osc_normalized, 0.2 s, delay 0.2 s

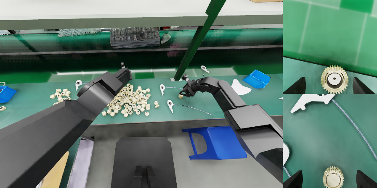R 562 -276 91, 29 38 -88, 78 -63 -2, 59. L 724 159 30, 42 12 -90, 25 -97 -1, 51. Base. Camera 218 24 644, 50 0 -87, 0 -100 0

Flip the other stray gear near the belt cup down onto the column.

[0.006, 0.020, 0.013, 0.030, -0.022, 0.013, -0.19, 0.027, -0.013, -0.025, -0.003, -0.019, -0.001, -0.02, 0.000, 0.000, 0.000]
